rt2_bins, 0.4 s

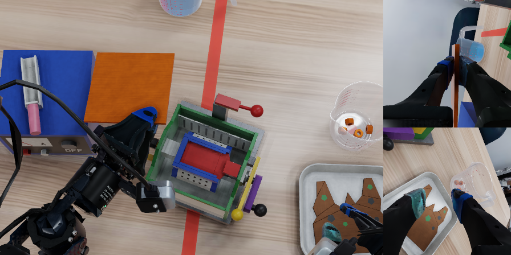R 229 -187 132, 78 37 -51, 63 -44 64, 28. L 332 69 152, 89 -45 -7, -14 -13 -98, 4. Camera 57 -20 913, 33 4 -94, 13 -99 0

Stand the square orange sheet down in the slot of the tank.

0 137 131 137 153 144 117 176 127 102 142 108 130 103 255
